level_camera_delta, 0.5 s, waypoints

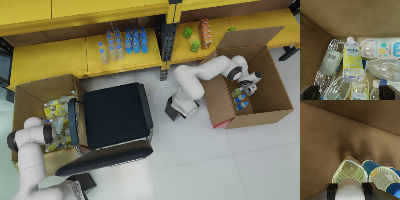R 899 1559 685, -1 100 -2, 47 -1 -88, 30. L -870 1537 201, -11 93 -35, -33 30 90, 73. Camera 1734, 0 94 34, 100 0 0

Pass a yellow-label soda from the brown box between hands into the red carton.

R507509510503502498470 L497526501498497500501
